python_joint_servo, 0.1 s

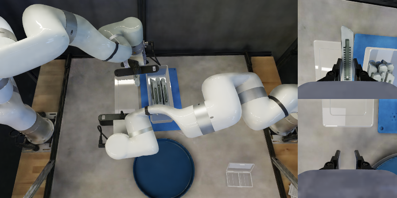R joints 15 62 -6 131 -12 71 106, -78 152 40, 28 1 -96, 4 -100 0, 26. L joints 27 13 1 59 0 44 114, 247 111 97, 1 2 -100, 13 -99 -2, 22. Camera -323 60 978, 43 -1 -90, -3 -100 -1
right.servo_j([0.263, 1.089, -0.104, 2.283, -0.212, 1.232, 1.848])
right.gripper.move(0.026)
left.servo_j([0.478, 0.233, 0.026, 1.030, -0.008, 0.764, 1.990])
left.gripper.move(0.022)

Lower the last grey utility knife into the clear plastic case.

right.gripper.move(0.025)
left.servo_j([0.375, 0.351, -0.005, 1.244, -0.006, 0.855, 1.902])
left.gripper.move(0.000)
